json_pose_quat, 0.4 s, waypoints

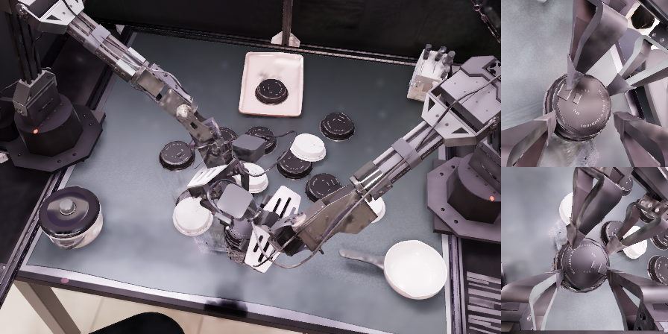R -198 -27 97, 41 48 -77, 91 -28 31, 54. L -173 6 101, -42 -48 -77, -91 27 32, 54. Camera -718 -121 982, 59 11 -80, 18 -98 0
{"right": {"position": [-0.198, -0.027, 0.097], "rotation": [0.059, -0.728, -0.597, -0.333], "gripper": 0.054}, "left": {"position": [-0.173, 0.006, 0.101], "rotation": [0.334, 0.602, -0.723, 0.053], "gripper": 0.054}}

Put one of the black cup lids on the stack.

{"right": {"position": [-0.189, -0.021, 0.090], "rotation": [0.062, -0.733, -0.590, -0.334]}, "left": {"position": [-0.178, 0.005, 0.087], "rotation": [0.333, 0.597, -0.728, 0.053]}}
